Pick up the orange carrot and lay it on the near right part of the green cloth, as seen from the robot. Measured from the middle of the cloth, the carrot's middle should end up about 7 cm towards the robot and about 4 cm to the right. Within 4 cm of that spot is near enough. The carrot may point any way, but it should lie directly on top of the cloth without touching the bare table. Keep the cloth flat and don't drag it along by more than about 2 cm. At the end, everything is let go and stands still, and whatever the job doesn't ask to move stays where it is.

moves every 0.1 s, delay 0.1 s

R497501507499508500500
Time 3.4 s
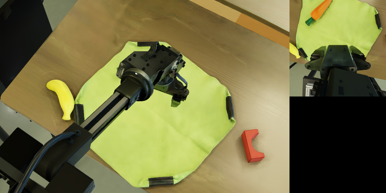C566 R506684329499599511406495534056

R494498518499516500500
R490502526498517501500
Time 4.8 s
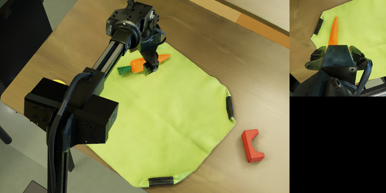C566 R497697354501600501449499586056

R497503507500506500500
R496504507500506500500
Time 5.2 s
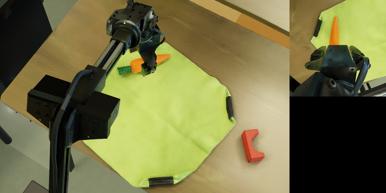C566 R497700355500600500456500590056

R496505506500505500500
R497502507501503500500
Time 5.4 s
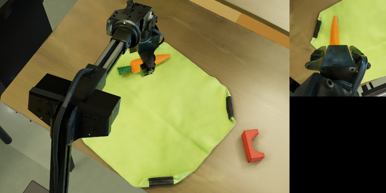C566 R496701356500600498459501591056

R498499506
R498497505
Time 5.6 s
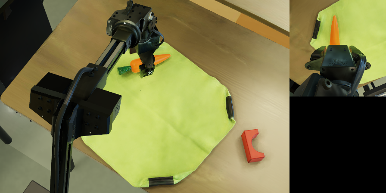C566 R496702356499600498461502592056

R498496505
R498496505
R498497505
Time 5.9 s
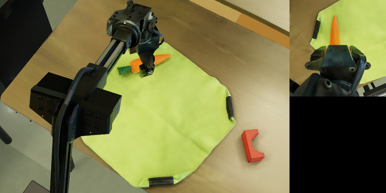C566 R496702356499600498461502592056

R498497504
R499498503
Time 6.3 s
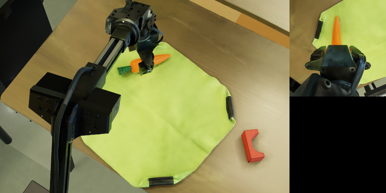C566 R496702357500600499461501592056

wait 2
R499507498
R497512496
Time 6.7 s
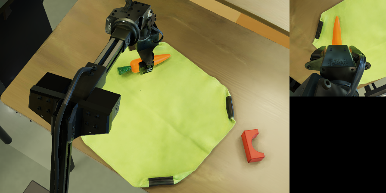C566 R496701357500600499461501592056

R498512496
R498512497
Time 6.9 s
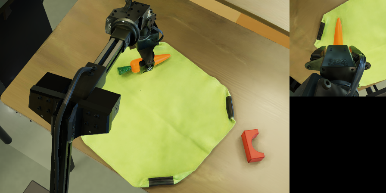C566 R496702358501600502461499592056

R499512497
R500512497
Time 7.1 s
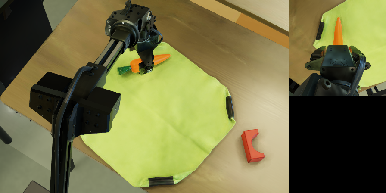C566 R496704358501600502461499592056

R499511497
R499511497
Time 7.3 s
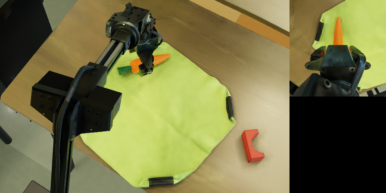C566 R496705358501600502460499592056

R499511498
R499509498
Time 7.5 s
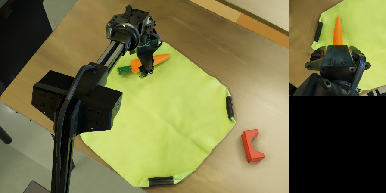C566 R496707358501600502460499592056

R499506497499499500460
R499504498499499500460
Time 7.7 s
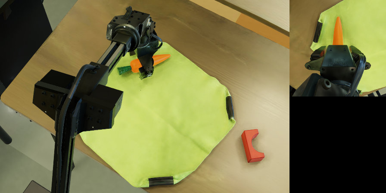C566 R496708358501600501460499592050

R499503498500500500474
R499503497499500500492
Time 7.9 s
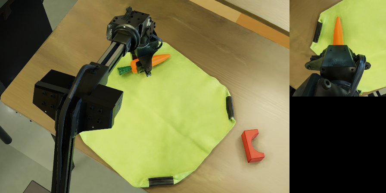C566 R496708358501600501460499592025

R499502498499500500493
R499502498499500500493
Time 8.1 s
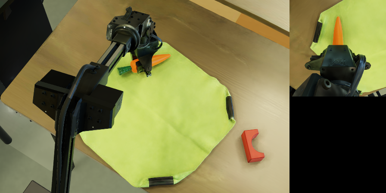C566 R496708358501600501460499592024

R499501499
R499502498
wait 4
R500488499
R501474498
R503469484
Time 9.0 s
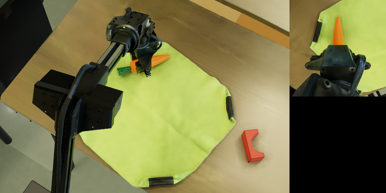C566 R496708357500600500460500592024

R506470471
R508476465
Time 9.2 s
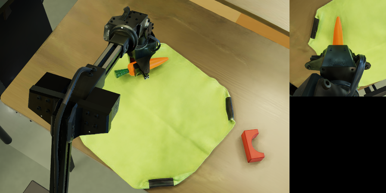C566 R494704353500600498461502592024

R509485465
R511491465
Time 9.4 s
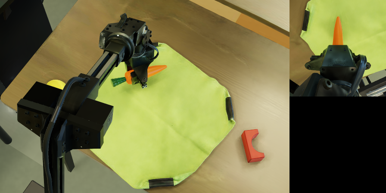C566 R494701345499600497460503592024

R512493467503500500490
R512493466503500499490
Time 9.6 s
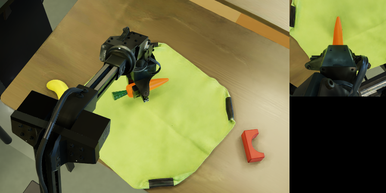C566 R495701338499600496460503591024

R511494466503502499504
R511494466503501500500
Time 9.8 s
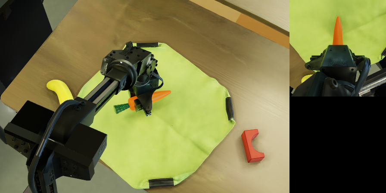C566 R496701331499600496460503591023

R511496466
R511497467503502499500
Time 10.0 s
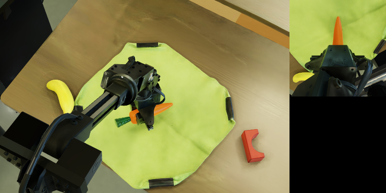C566 R497700323498600496459503591023

R510503473502502499500
R508507479
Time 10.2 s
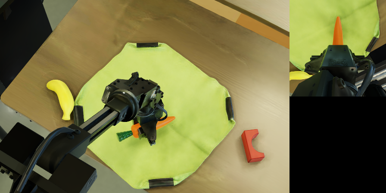C566 R498701317498600497459502591023

R507508484
R506507487
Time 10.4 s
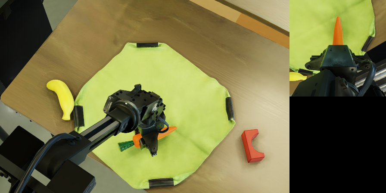C566 R498703313498600497460502592023

R505503493
R505503498
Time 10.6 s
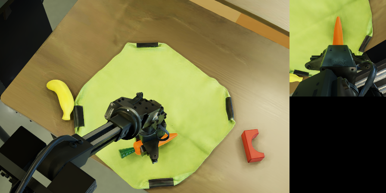C566 R499705310498600497460502592023

R505505501
R503506500
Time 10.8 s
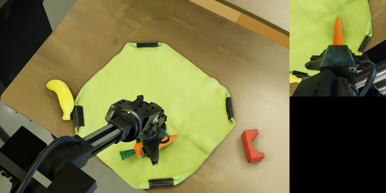C566 R499705310499600498460501592023

R503506500
R503507500
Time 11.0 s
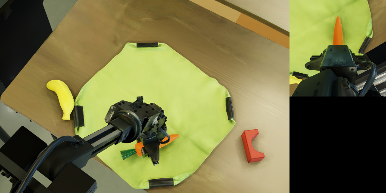C566 R499706310500600500460500592023

R503507500
R503506500
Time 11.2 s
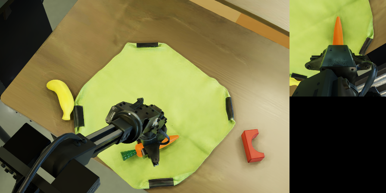C566 R499708310500600500460500592023

R503502500
R503500501
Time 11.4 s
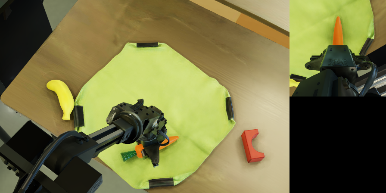C566 R499708310500600500460500592023

R503500500
R502500500
R503500500
R503500500
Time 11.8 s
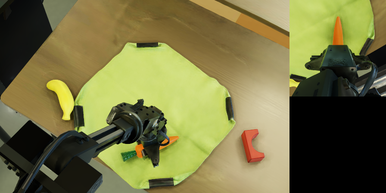C566 R499708310500600500460500592023

R503500501
hold
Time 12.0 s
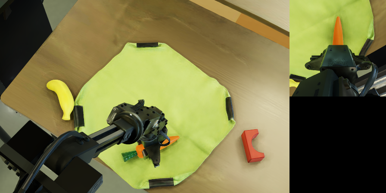C566 R500708310500600500460500591023

hold
hold
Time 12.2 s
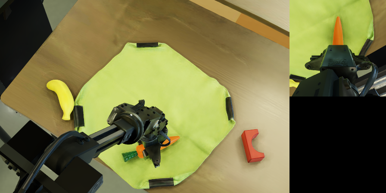C566 R500709310500600500460500591023

R500500500500500500514
R500500500501500500514
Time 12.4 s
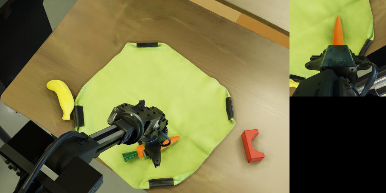C566 R500709310500600500460500591025

R500500500500500500509
hold
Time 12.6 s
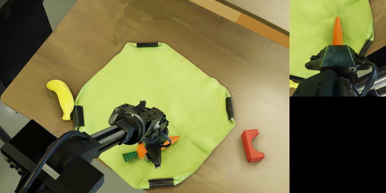C566 R500709310500600500460500591035

hold
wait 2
R500485500500500500520
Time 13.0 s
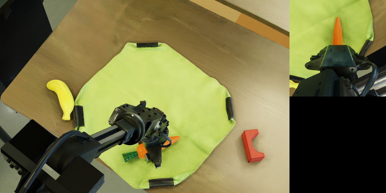C566 R500709310500600500460500591035

R500472500500500500520
R500459501501500500511
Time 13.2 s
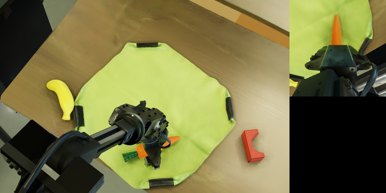C566 R499708308498600497460502591049

R501448502
R503464504503500498500
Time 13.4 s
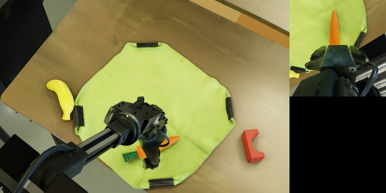C566 R498700307497600495460503592055

R503486503503500497500
R501496501
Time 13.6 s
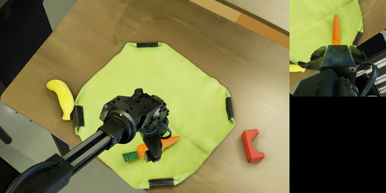C566 R499694309499600498460501592055

R500498501
hold
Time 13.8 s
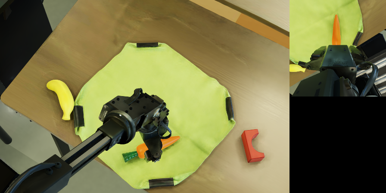C566 R499693309499600499460501592055

hold
hold
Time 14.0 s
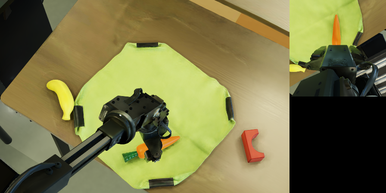C566 R499693309499600499460501592055

hold
hold
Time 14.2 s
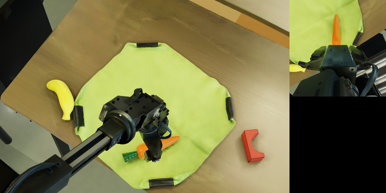C566 R499693309499600499460501592055

hold
hold
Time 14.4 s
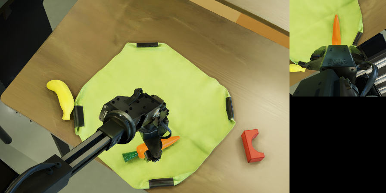C566 R499693309499600499460501592055

hold
hold
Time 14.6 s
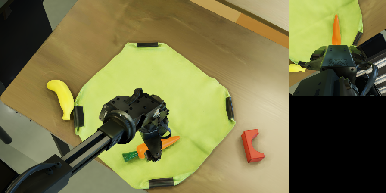C566 R499693309499600499460501592055

hold
hold
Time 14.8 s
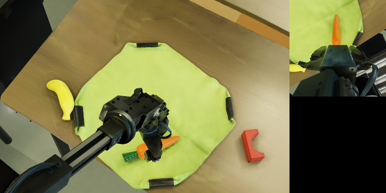C566 R499693309499600499460501592055

done
